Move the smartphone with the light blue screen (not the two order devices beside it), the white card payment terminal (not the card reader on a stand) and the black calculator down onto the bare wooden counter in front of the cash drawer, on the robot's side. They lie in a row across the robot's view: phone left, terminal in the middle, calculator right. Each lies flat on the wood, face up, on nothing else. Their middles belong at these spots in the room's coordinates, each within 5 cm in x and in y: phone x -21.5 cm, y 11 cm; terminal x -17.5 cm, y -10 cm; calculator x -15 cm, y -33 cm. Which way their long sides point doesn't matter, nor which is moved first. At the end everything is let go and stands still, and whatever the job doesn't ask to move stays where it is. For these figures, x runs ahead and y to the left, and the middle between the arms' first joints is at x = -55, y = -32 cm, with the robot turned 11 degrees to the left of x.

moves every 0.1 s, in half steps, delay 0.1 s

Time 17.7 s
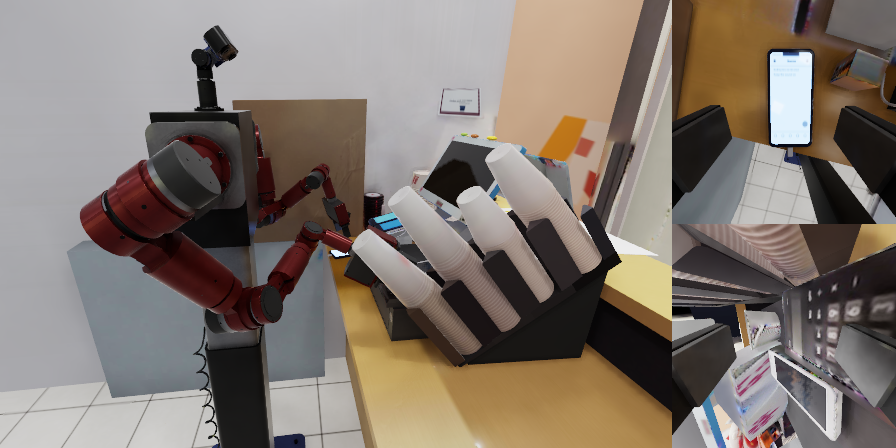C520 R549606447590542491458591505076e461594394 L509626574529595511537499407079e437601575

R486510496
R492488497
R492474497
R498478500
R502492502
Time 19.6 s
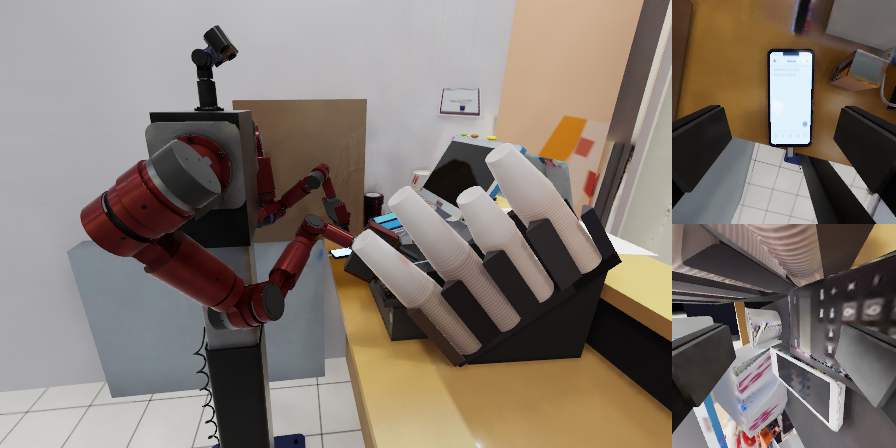C520 R550603448589546493455589503077e462593395 L509626574529595511537499407079e437601575

R539502509501496504500
R531504508502498502500
R518508504
R508506503
R504504501
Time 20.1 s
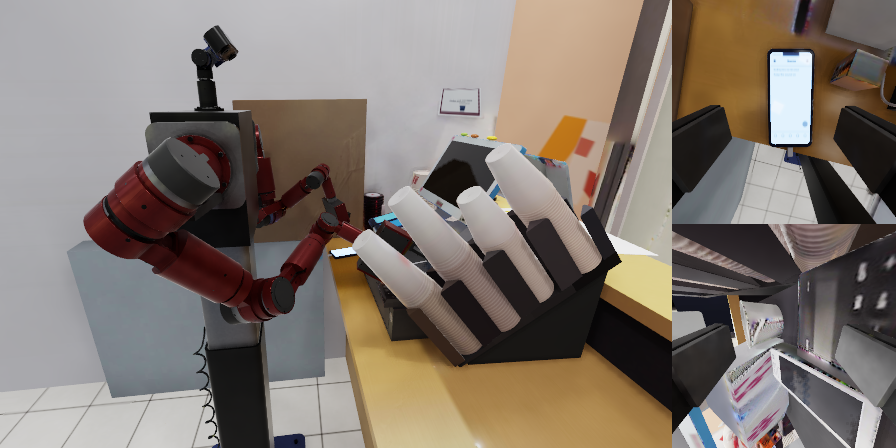C520 R558605450587548495452587503077e467591396 L509626574529595511537499407079e437601575

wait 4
R500502500
hold
R500502500
R500504500
R500504500
hold
R500504500
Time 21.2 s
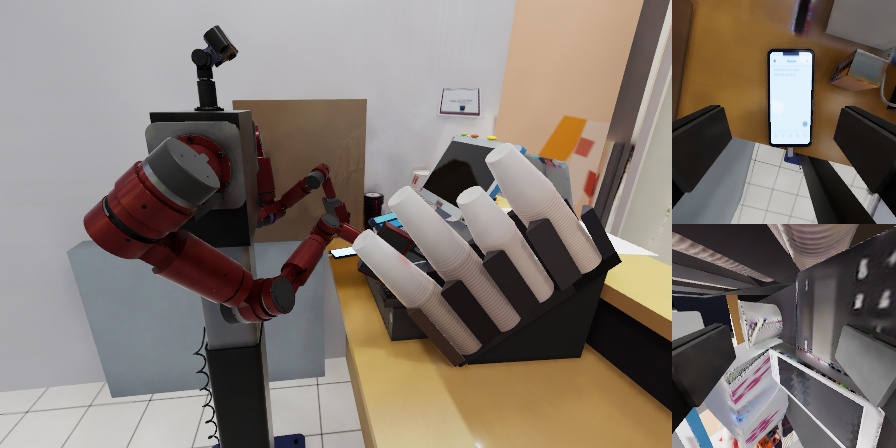C520 R558606450587548495452587503077e467591396 L509626574529595511537499407079e437601575

R500504500
hold
R500500500
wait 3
R500502500
R498504500
R496504497
R494502497
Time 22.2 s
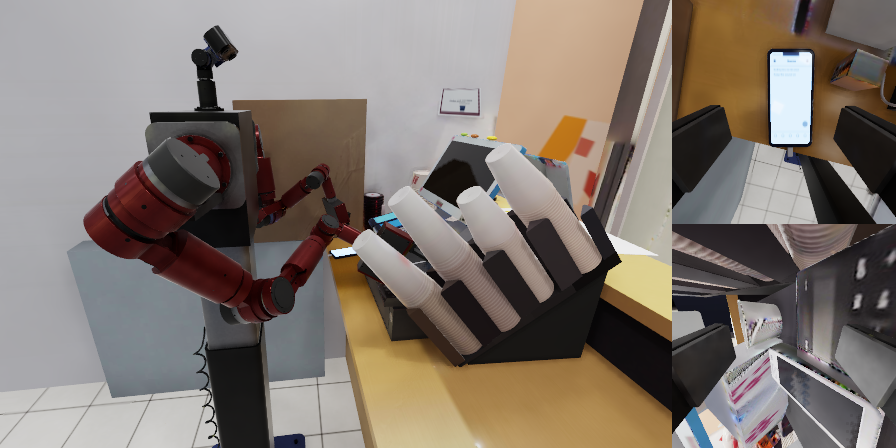C520 R558606450588548496452588503077e467591396 L509626574529595511537499407079e437601575

R488502498
R484504498
R480504497
R480504497
R486504500
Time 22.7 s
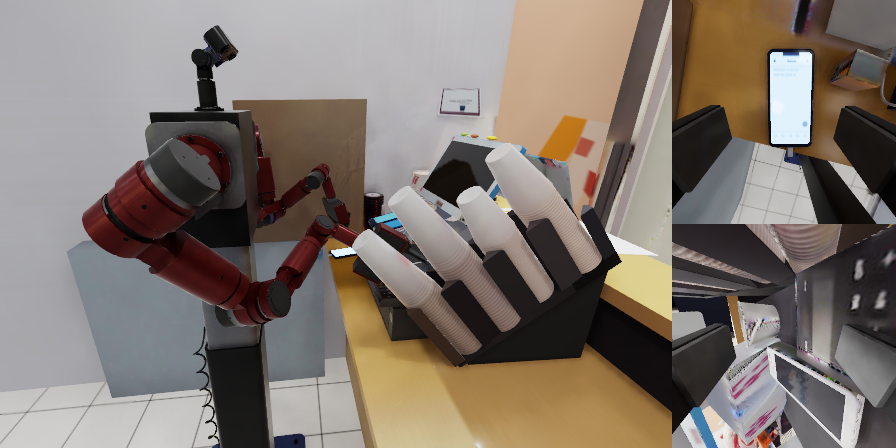C520 R555606450588548495452588503077e465592395 L509626574529595511537499407079e437601575

R486504500
R484504498
R484504498
R484508498e486508498
R486504498
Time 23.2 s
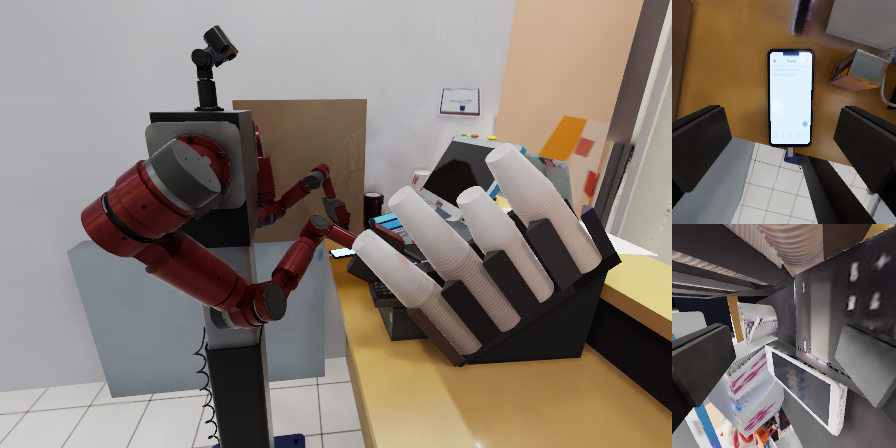C520 R551606449588548495452588503077e463593394 L509626574529595511537499407079e437601575

R488504498
R494484499
R498464500
R500472502
R500492502
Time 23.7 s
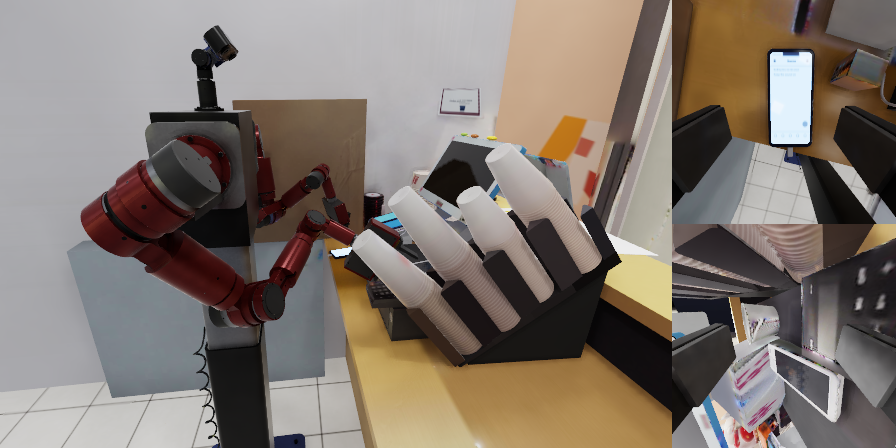C520 R549602449587549495451587503077e462593395 L509626574529595511537499407079e437601575

R500502500
hold
hold
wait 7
R476500497501496492500
R454498496500492484500
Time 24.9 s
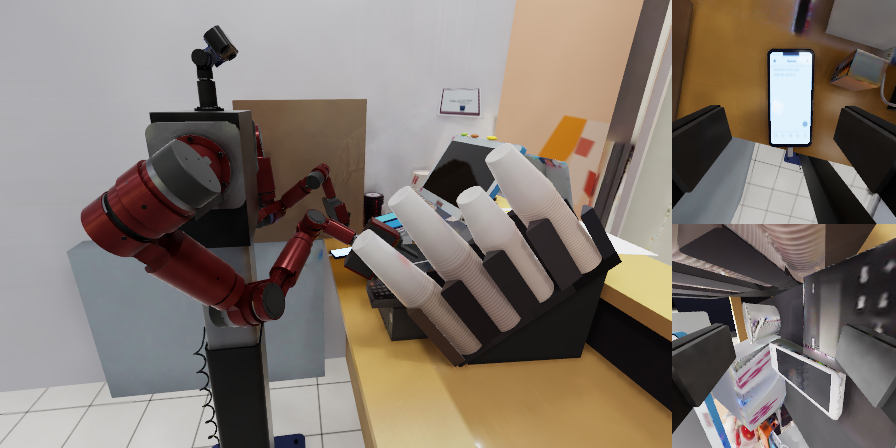C520 R548602449588547496453588503077e461594394 L509626574529595511537499407079e437601575

R431504491499490480500
R415502491500486474500
R411504490500486474500
R411506488500486474500e436524433
R419510487500484472500e443518430
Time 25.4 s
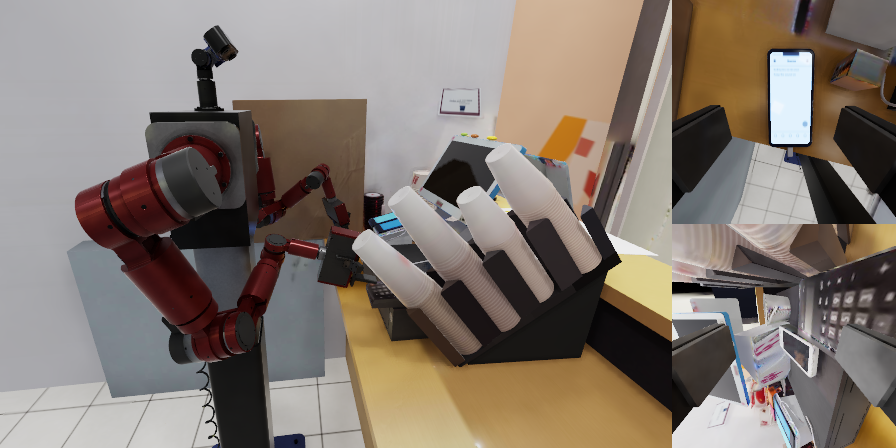C520 R528600447597524507476597500077e449602378 L509626574529595511537499407079e437601575

R425518484500486474500
R455542478500476482500
R486568472501464490500
R501574462499464490500
R505572460498466488500
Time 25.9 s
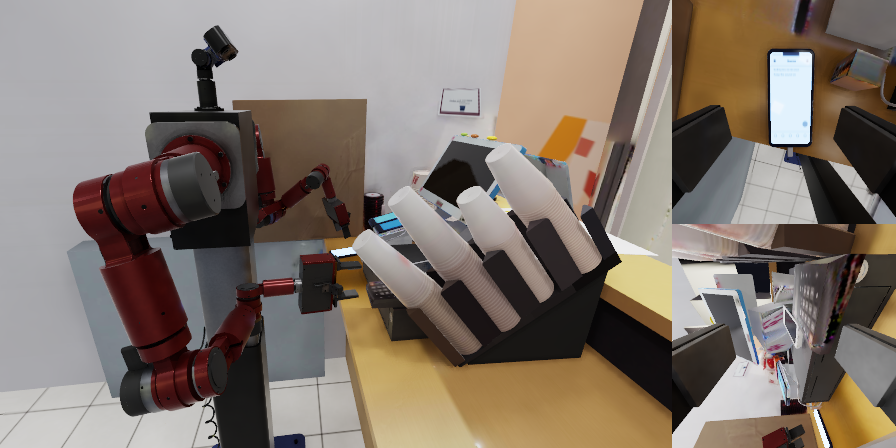C520 R515610443595505532494600501077e445602355 L509626574529595511537499407079e437601575

R516554474497476492500
R526536487497484494500
R534516505501492496500
R542504516
R541498524
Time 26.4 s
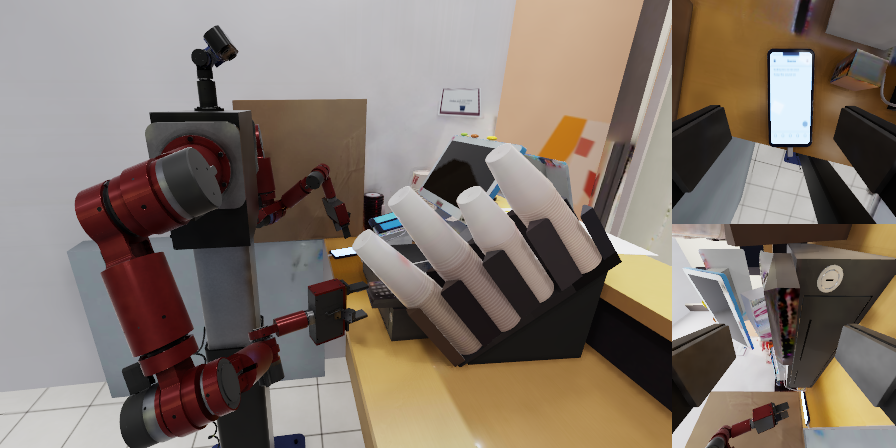C520 R521621440588500548500600500077e453597343 L509626574529595511537499407079e437601575

R539496521e513504524
R530496516e506504517
R521498511
R511498506
R504498503
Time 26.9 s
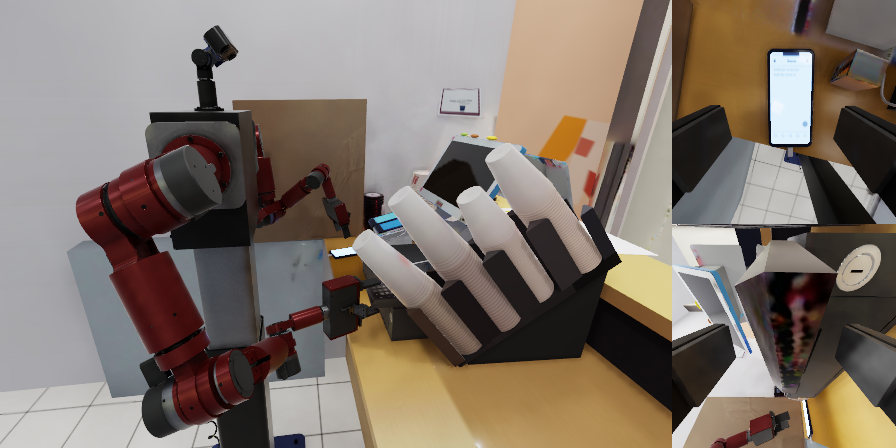C520 R529620445588500548500600500077e457598348 L509626574529595511537499407079e437601575

hold
hold
hold
R500500500500500500460
R500500500500500500460
R500500500500500500460
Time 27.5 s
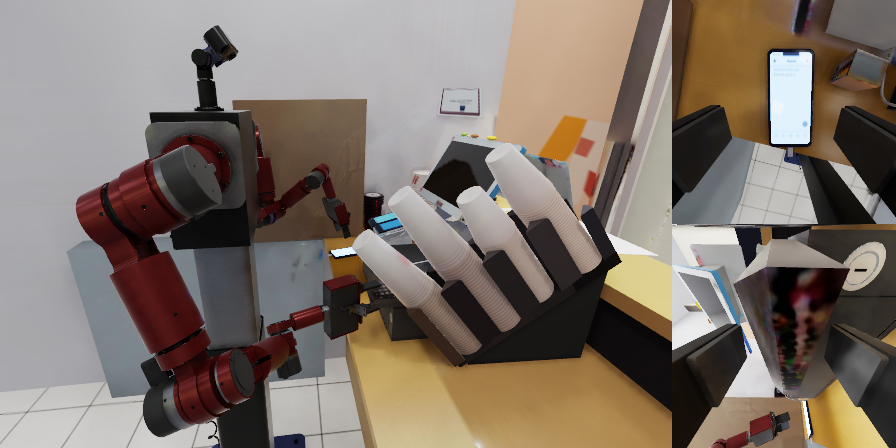C520 R529620445588500548500600500051e457598348 L509626574529595511537499407079e437601575

R500500500500500500460
R500500500500500500473
R500500500500500500477
R500500500500500500477
R500500500500500500477
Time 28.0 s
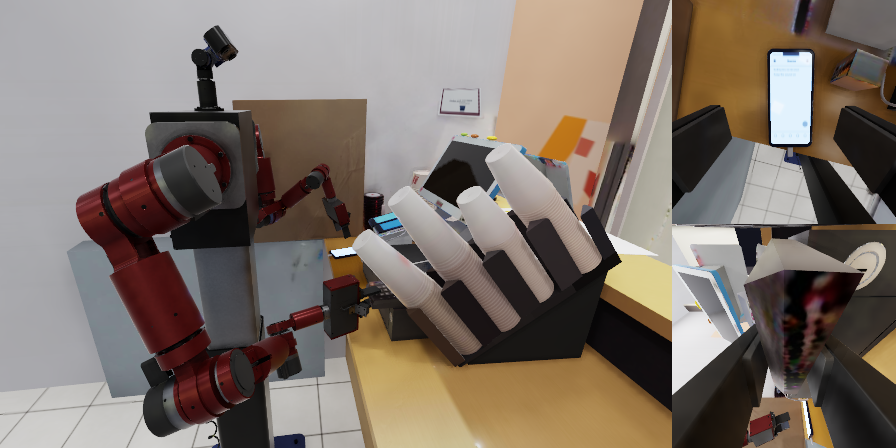C520 R529620445588500548500600500024e457598348 L509626574529595511537499407079e437601575

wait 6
R498496500
R498490500
R484480498
R468470496
R440482494
R418494493
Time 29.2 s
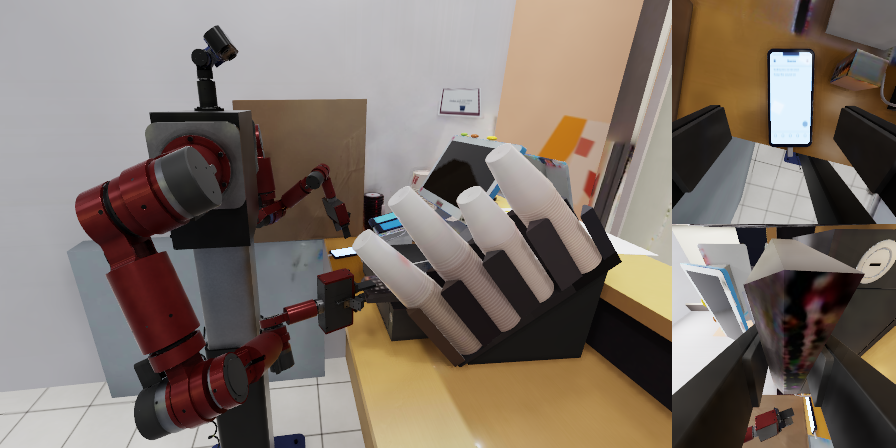C520 R523615444588499548501600500024e454598346 L509626574529595511537499407079e437601575

R413504504
R414508513
R424520524500496502490
R435532530
R468554530e477514539
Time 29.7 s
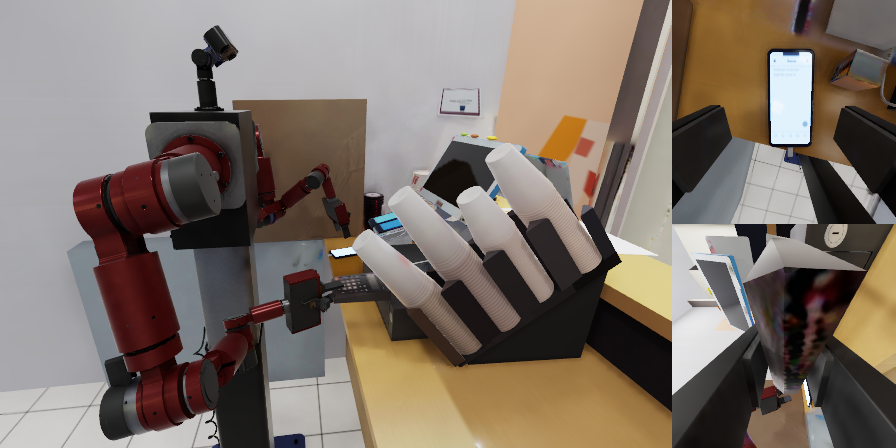C520 R502618447587500549500600500024e443601348 L509626574529595511537499407079e437601575

R493576533e491512551
R502582533
R501580534
R502558527
R502538518
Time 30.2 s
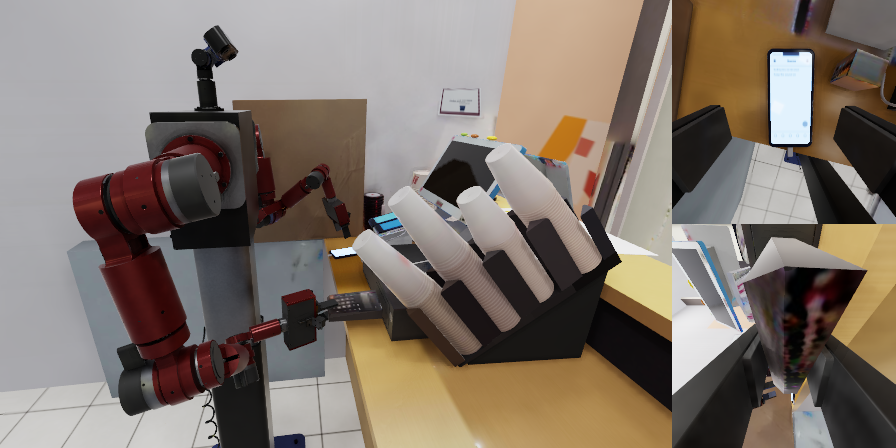C520 R500638455587500549500600500024e441604362 L509626574529595511537499407079e437601575

R505530509
R505526505
R504518503
R502510502
R502504500
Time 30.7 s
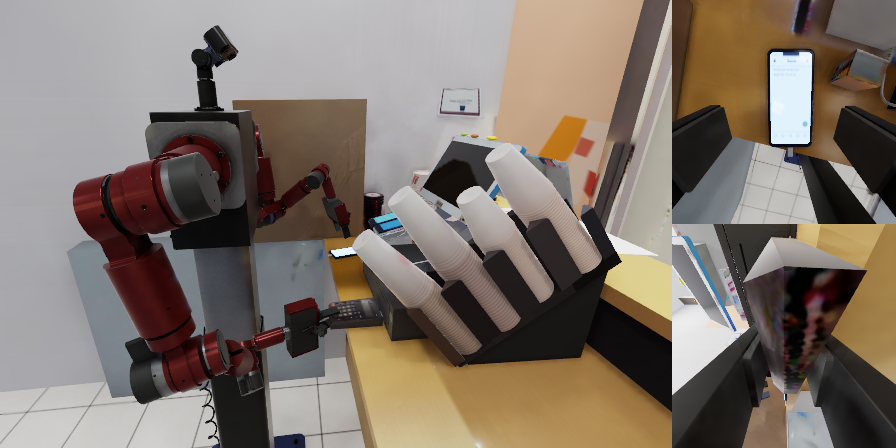C520 R501645457587500549500600500024e441604369 L509626574529595511537499407079e437601575

hold
hold
hold
R500500500500500500537
R500500500500500500537
R500500500500500500526
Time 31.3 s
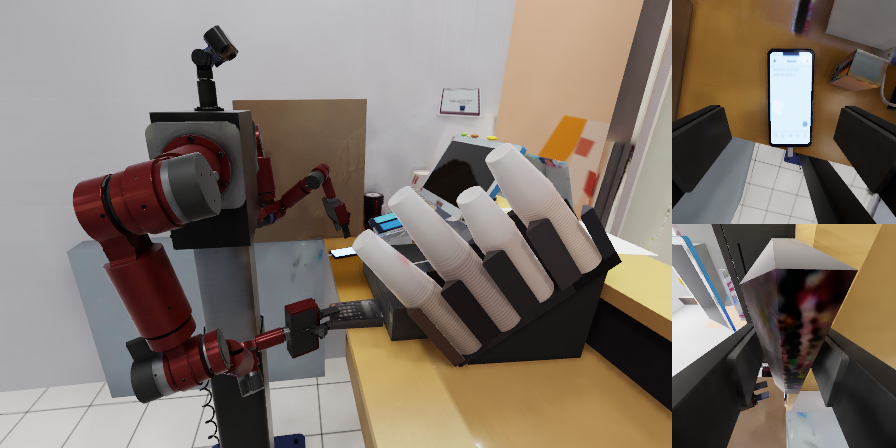C520 R501646457587500549500600500044e441604369 L509626574529595511537499407079e437601575

R500500500500500500506
hold
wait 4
R476500487
R451500473
R444494468496498499500
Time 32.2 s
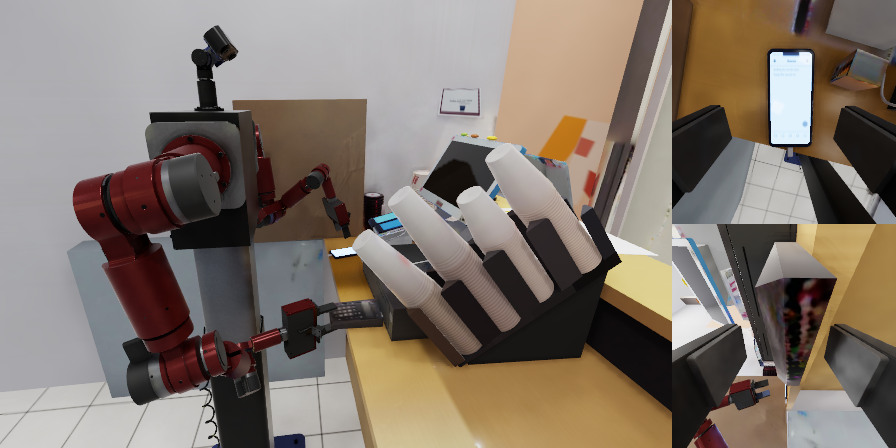C520 R498645455587500549500600500060e440604367 L509626574529595511537499407079e437601575

R444486468492498499500
R468448480469498492500
R491412493449498487500
R515412494451494491500
R526422500450492497500
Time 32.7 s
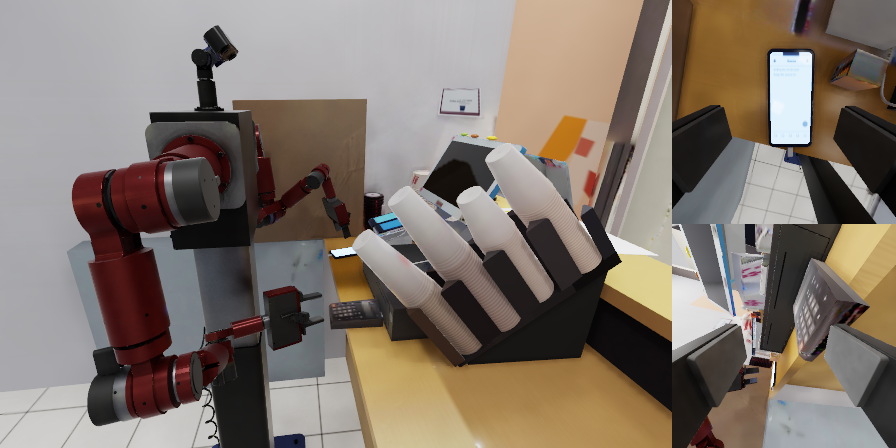C520 R490631451586508551508596472060e436603353 L509626574529595511537499407079e437601575

R566450507457480504500
R601478518466468512500
R613466517462468497500e573488484
R608452523459466486500e593482498
R593454529452476485500
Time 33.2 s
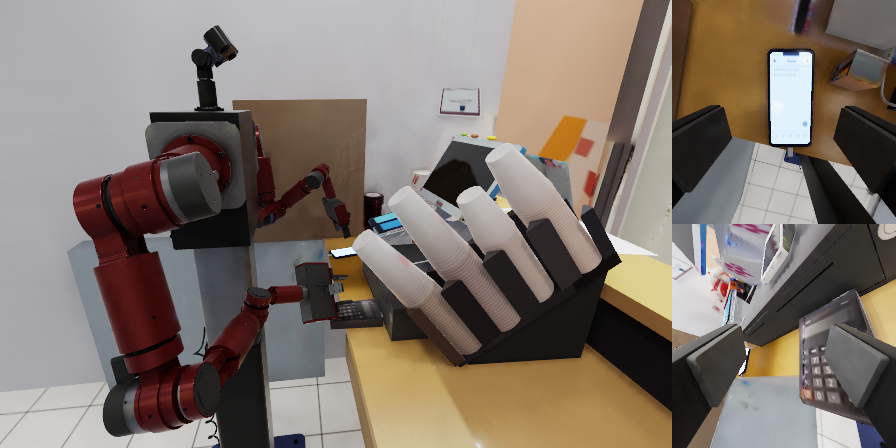C520 R511621455571533562520575437060e448599346 L509626574529595511537499407079e437601575

R582456533444488482500
R557466544445500487500
R544474544445512491500
R530484548446518495500
R522488547448522495500e514468669
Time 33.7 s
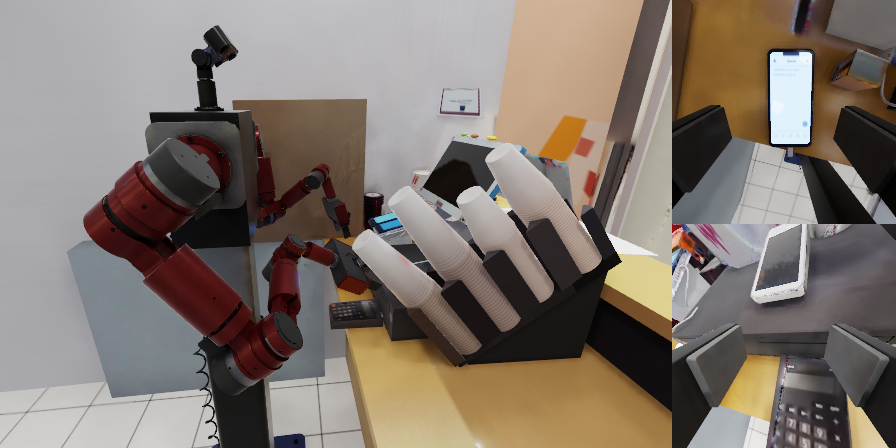C520 R529616461574557536524528407060e474592369 L509626574529595511537499407079e437601575

R521500541460518497500e494470632
R520514535474514500500
R520516519486508500500
R517512510
R510508501
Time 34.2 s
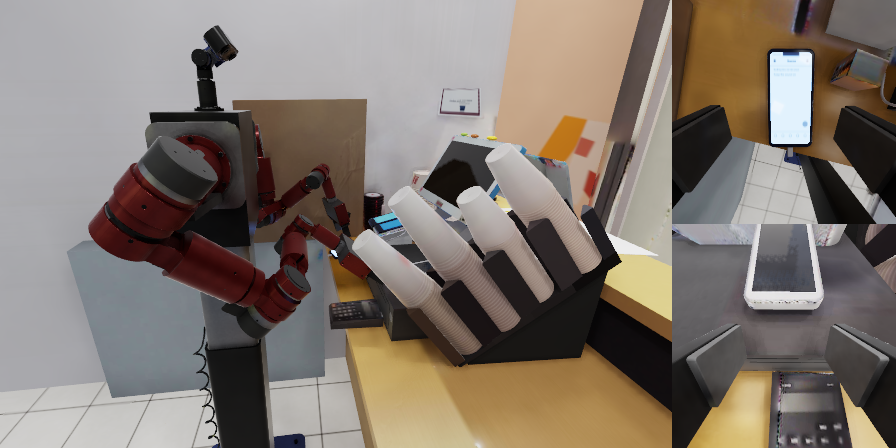C520 R535618469578562509511500401060e475585396 L509626574529595511537499407079e437601575

hold
hold
hold
R504500501500500500518
R508500501500500500518
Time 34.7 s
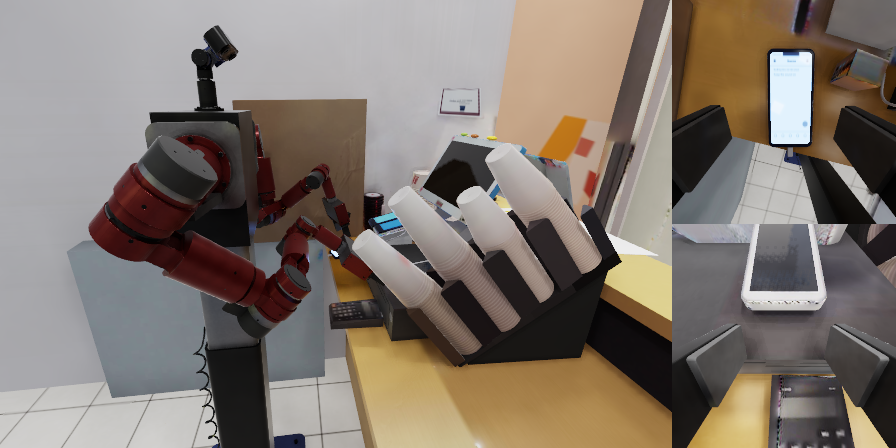C520 R536619469578562509511500401067e476585396 L509626574529595511537499407079e437601575

R514500502
R518500502
R520498503
R520498503
R520500503
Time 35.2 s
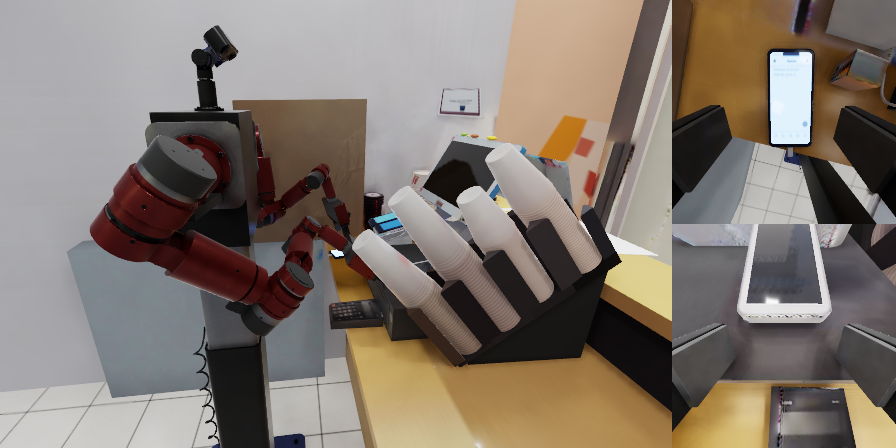C520 R540619469578562509511500401078e477583397 L509626574529595511537499407079e437601575

R520500503
R520498501
R522498501
R526500503
R530498504
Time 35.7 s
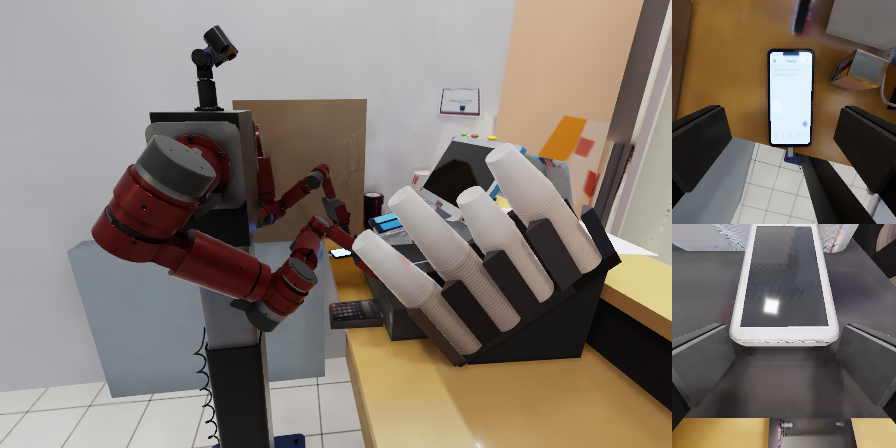C520 R546619470578562509511500401078e479581398 L509626574529595511537499407079e437601575

R532498502
R532498502
R532498504
R534498505
R524498503
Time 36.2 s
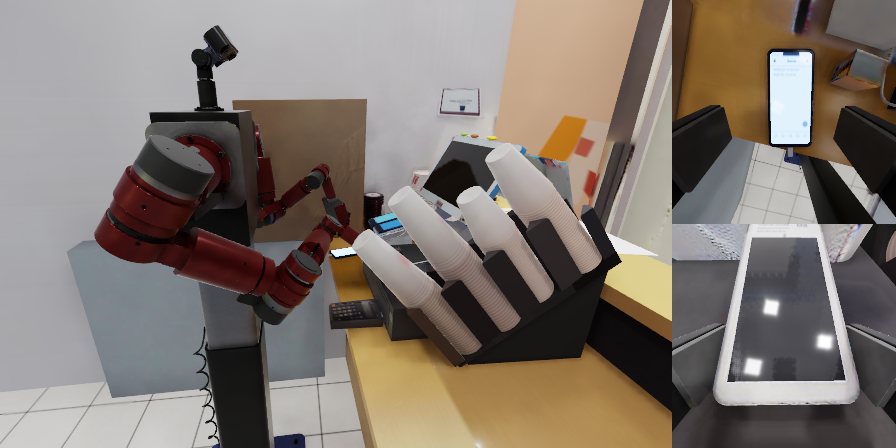C520 R555619471578562509511500401078e481578400 L509626574529595511537499407079e437601575

R516498502e495500505
R508500501e494504503
hold
hold
hold
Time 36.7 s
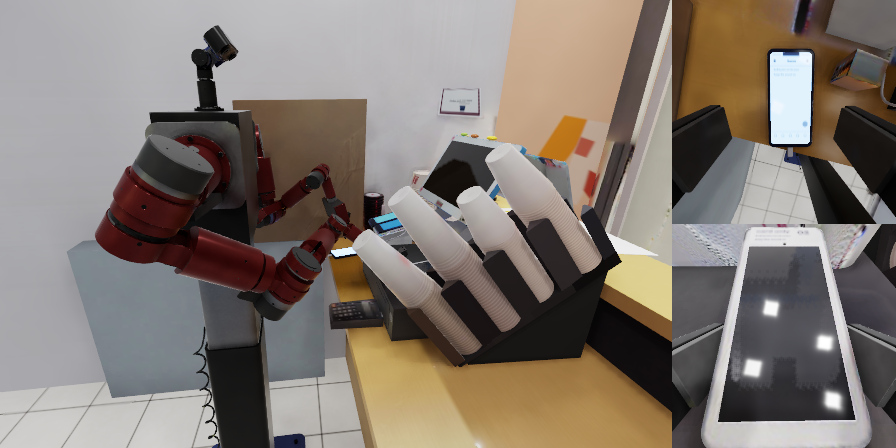C520 R558619471578562509511500401078e481577401 L509626574529595511537499407079e437601575

R500500500500500500460
R500500500500500500460
R500500500500500500460
R500500500500500500460
R500500500500500500460
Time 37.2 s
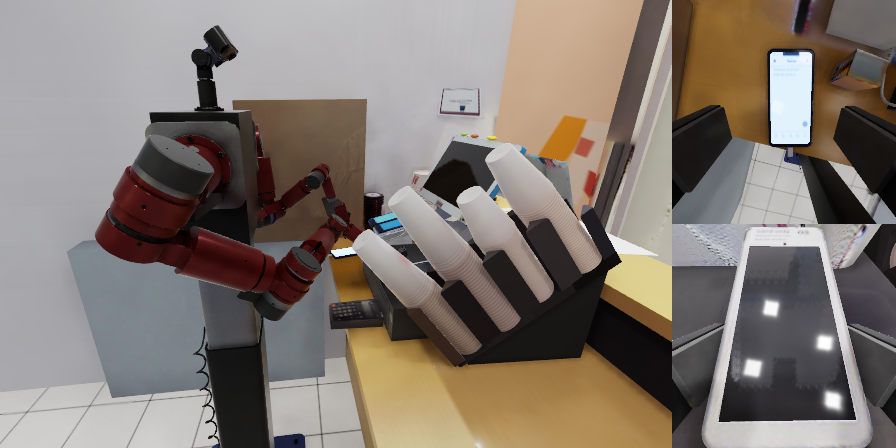C520 R558619471578562509511500401077e481577401 L509626574529595511537499407079e437601575

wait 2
R494484499
R490470499
R464470511500486500490
R438474524500472500490
R419486529502464500490
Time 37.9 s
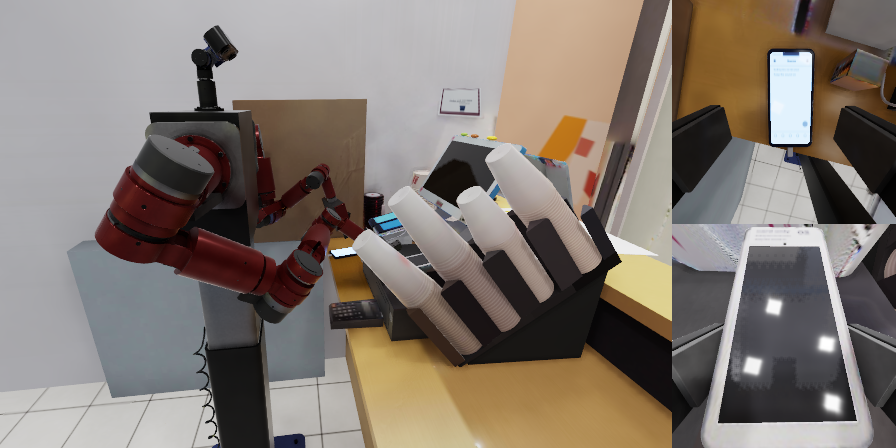C520 R551613473577562514519499402077e481579398 L509626574529595511537499407079e437601575

R406494536502456500490
R404500536500454500490e477538459
R409500534500456500490e476534467
R414504539500454502490
R424506542500452500490
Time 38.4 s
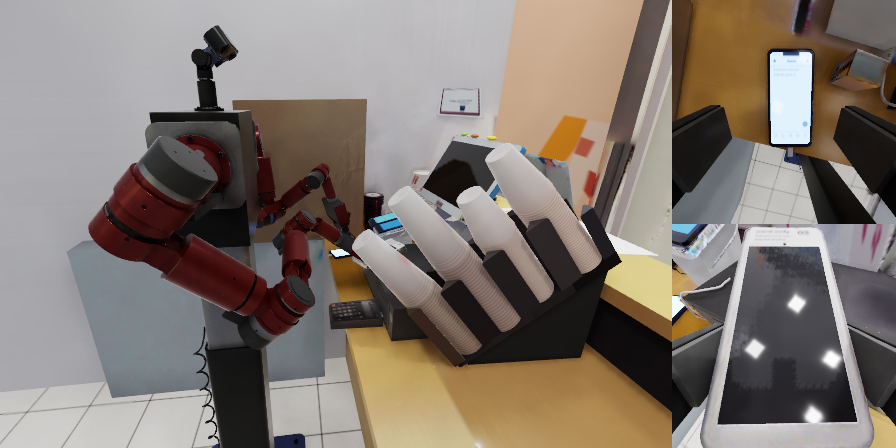C520 R526611484564562546558500419077e478586387 L509626574529595511537499407079e437601575

R435510550500450500490
R440514555500448500490
R448514554500448498490
R454518554498446500490
R476542541498464500490e511488508
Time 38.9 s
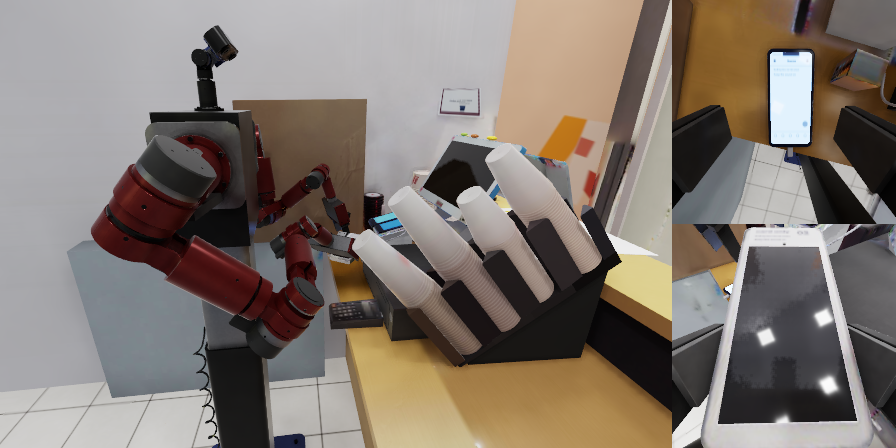C520 R507615500532562572591501459077e482584382 L509626574529595511537499407079e437601575

R496562528500480498490e488508511
R495588520500490502490
R509602511
R505582507
R504556503
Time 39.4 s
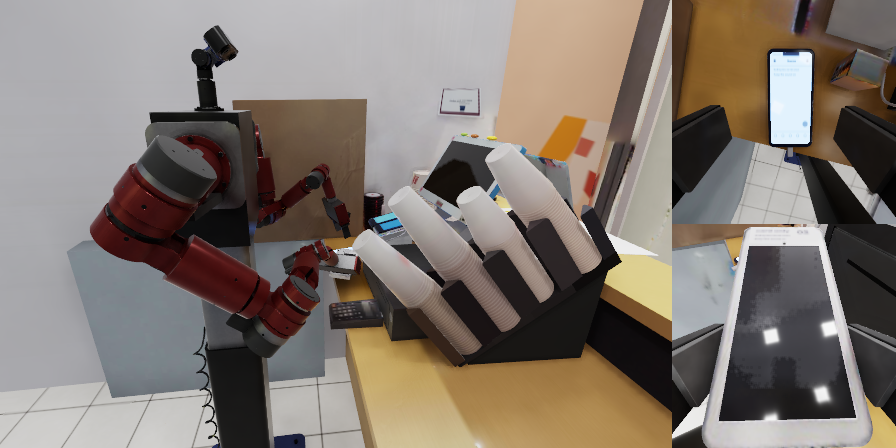C520 R507635506522562576596500472077e480585386 L509626574529595511537499407079e437601575

R504538503
R504530503
R502520502
R500512500
R500504500
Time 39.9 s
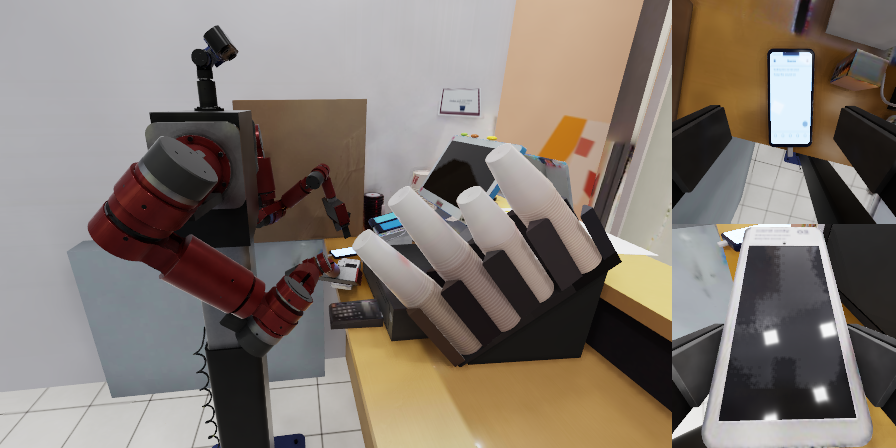C520 R508644506522562575596500472077e477587388 L509626574529595511537499407079e437601575

hold
hold
hold
R500500500500500500514
hold
hold
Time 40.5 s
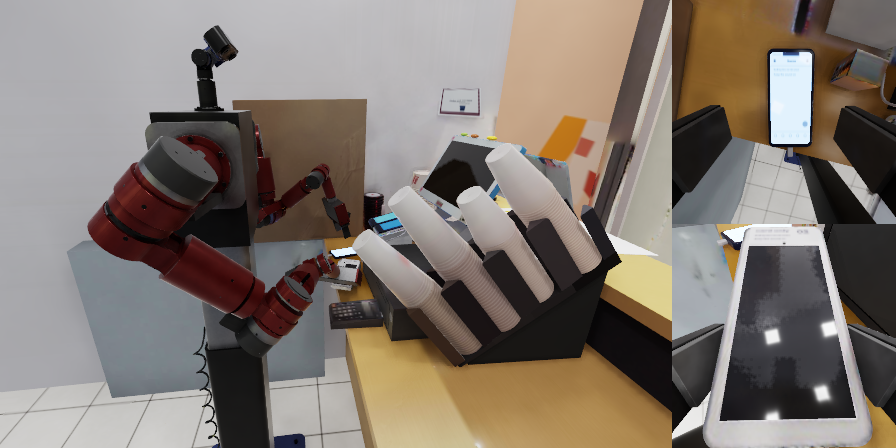C520 R508644507522562575596500472080e477587388 L509626574529595511537499407079e437601575

hold
hold
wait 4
R499480492
R496458485
R497448479500502498500
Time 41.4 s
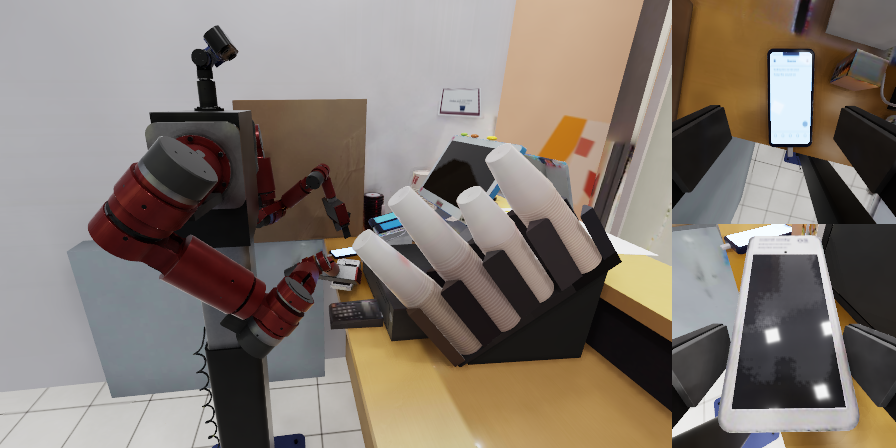C520 R507641505522562575596500472080e477587386 L509626574529595511537499407079e437601575

R495444477502504498500
R492432467502512500500
R490420454500520502500e494512467
R489436464502516500500
R493456477502510500500
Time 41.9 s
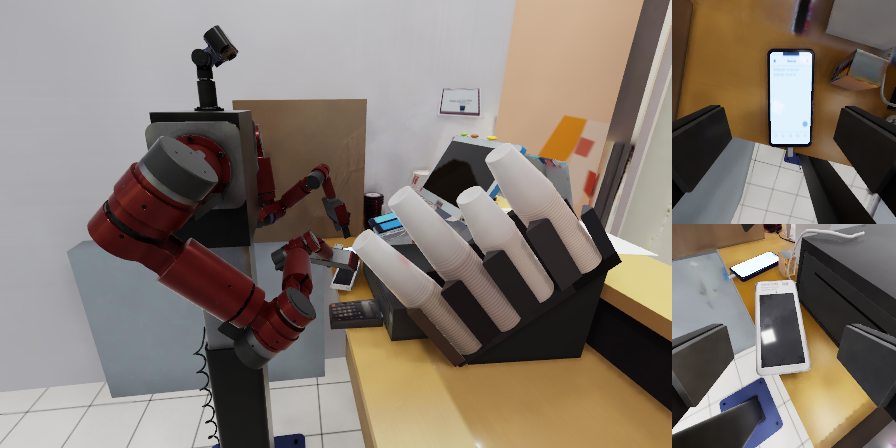C520 R505623497530562573592500462080e479588378 L509626574529595511537499407079e437601575

R495480489
R498494500
hold
hold
hold
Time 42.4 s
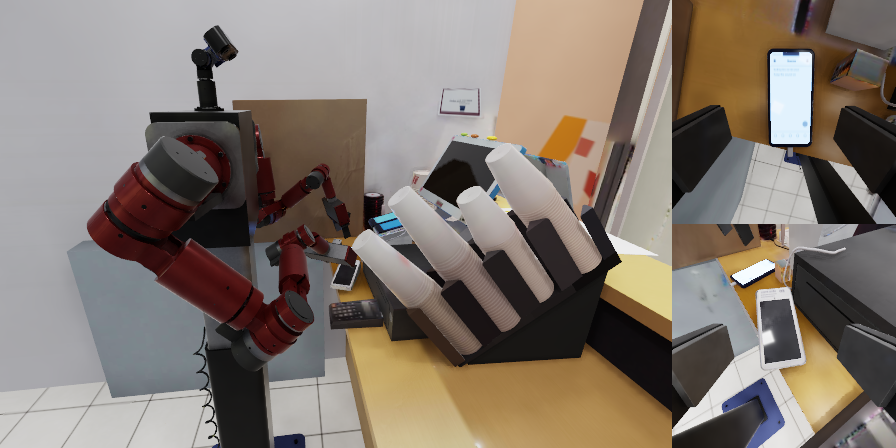C520 R505619494532562572591500459080e478589377 L509626574529595511537499407079e437601575

hold
hold
hold
hold
hold
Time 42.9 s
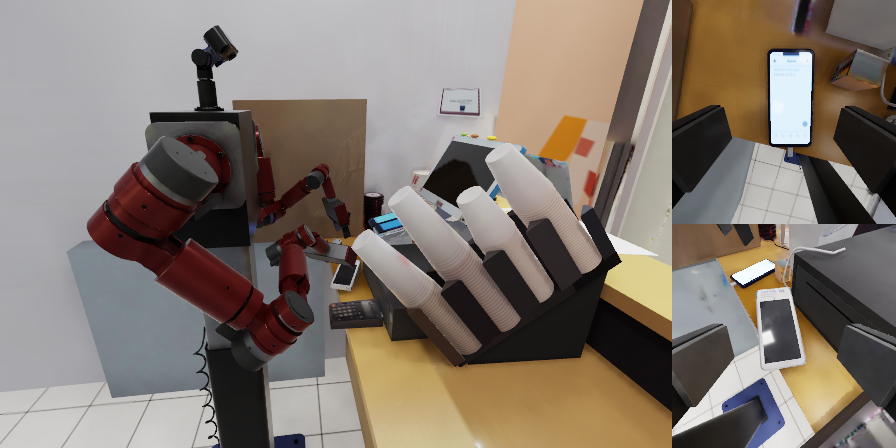C520 R505619494532562572591500459080e478589377 L509626574529595511537499407079e437601575

hold
hold
hold
hold
hold
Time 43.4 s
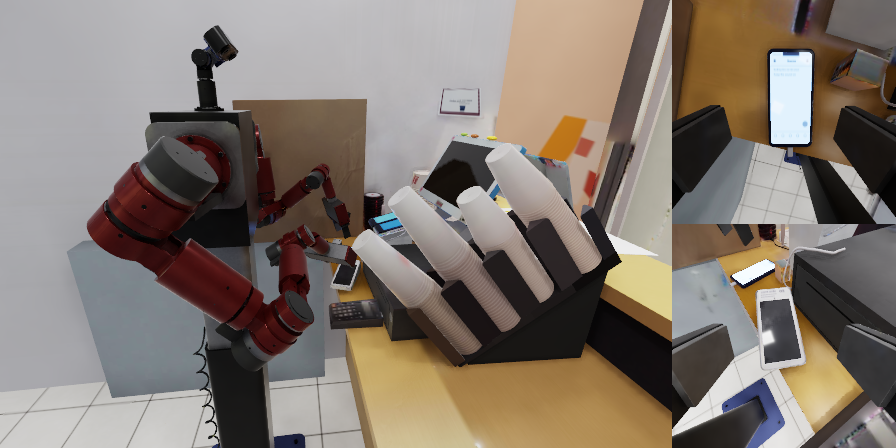C520 R505619494532562572591500459080e478589377 L509626574529595511537499407079e437601575

done
